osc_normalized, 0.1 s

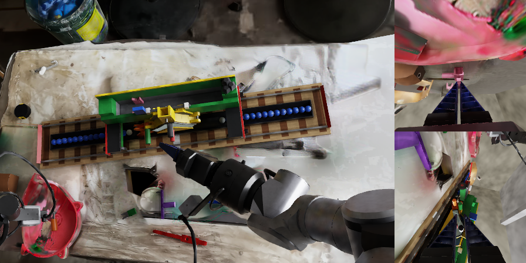R 324 7 72, 40 86 -32, -6 38 92, 19. L 140 433 36, -8 50 -86, -98 -18 -1, 8. Camera 142 -205 855, 26 17 -95, 3 -99 -17

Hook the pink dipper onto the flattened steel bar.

[0.000, 0.000, 0.000, 0.000, 0.000, 0.000, 0.65, -0.006, -0.007, 0.025, -0.004, 0.006, -0.001, 1.00]
